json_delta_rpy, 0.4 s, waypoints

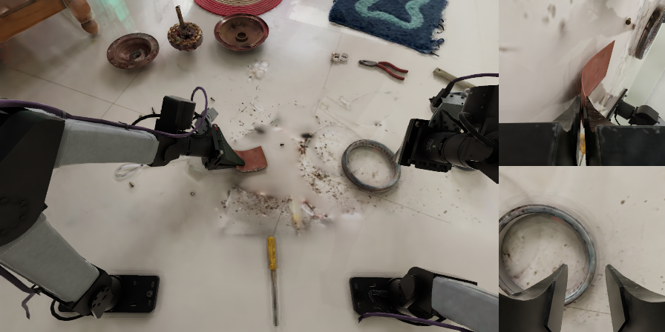R 299 -371 66, 56 -11 -82, -19 -98 1, 41. L 310 40 17, 20 -79 -58, 13 -56 82, 3. Camera 54 8 551, 41 1 -91, 1 -100 0

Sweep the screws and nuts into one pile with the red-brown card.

{"right": {"position": {"x": 1.4, "y": -1.3, "z": 3.9}, "rotation": {"roll": 0.3, "pitch": -1.1, "yaw": -0.8}, "grip": 0.46}, "left": {"position": {"x": 8.4, "y": -3.5, "z": 89.1}, "rotation": {"roll": 2.0, "pitch": -9.9, "yaw": -5.4}, "grip": 0.00}}
